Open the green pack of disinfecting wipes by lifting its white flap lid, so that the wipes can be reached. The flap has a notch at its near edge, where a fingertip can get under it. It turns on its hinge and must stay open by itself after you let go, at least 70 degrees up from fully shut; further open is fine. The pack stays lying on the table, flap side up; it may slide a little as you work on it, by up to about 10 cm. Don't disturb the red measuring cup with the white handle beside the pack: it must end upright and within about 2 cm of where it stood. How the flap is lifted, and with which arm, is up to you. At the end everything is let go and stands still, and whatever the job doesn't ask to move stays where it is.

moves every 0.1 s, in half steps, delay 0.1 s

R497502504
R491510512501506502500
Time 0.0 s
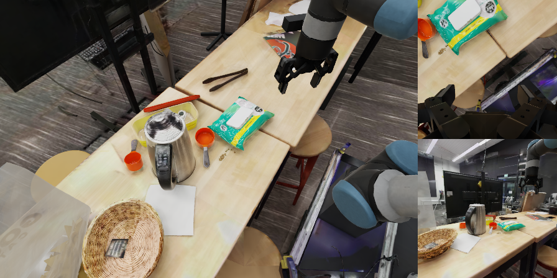C554 R558612372499600498596501526085

R480524525505512504500
R470538537506520506500
R462552546507524508500
R457562554506530510500
R453572556507534512500
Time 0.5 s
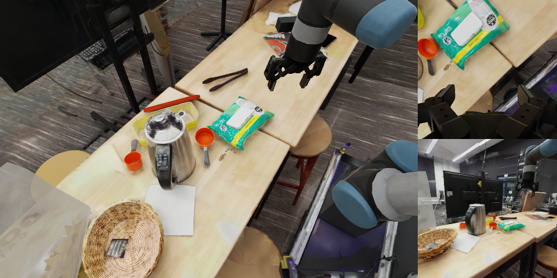C554 R552618380495600503599505514085

R451578557505538513500
R453584556506540515500
R454586553505540518500
R457588547505542518500
R461586540503542519500
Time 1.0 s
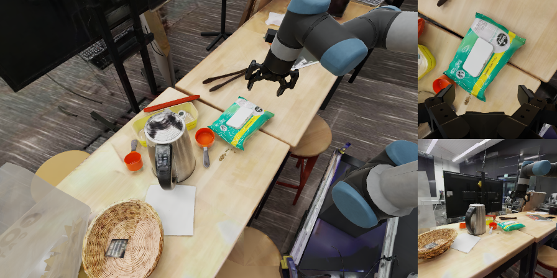C554 R541635393484598512597518485085

R466582533502542520500
R470578524503538521500
R476572518500536521500
R482566512499534519500
R485556506498530517500
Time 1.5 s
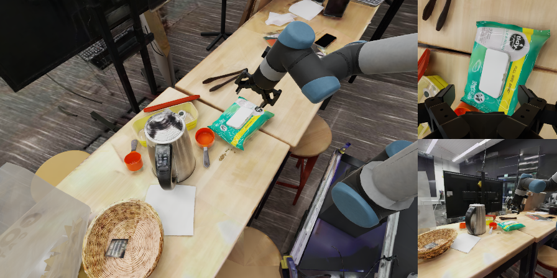C554 R533651401473594522584534457085

R489548501500526516500
R492538498500520512500
R496530497499516510500
R500520496498510505500
R502514495
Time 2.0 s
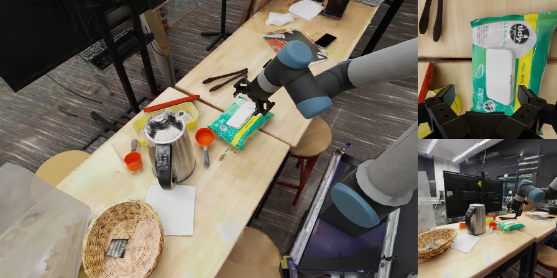C554 R531659402467590528571543444085

R503508494
R503508494
R503506494
R503506496
R503504496
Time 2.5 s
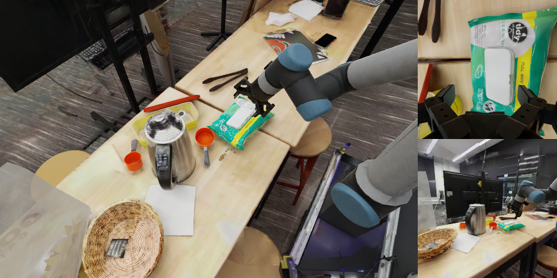C554 R531660402467590528570543443085

R501504497
hold
hold
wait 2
R497510504
R495522507
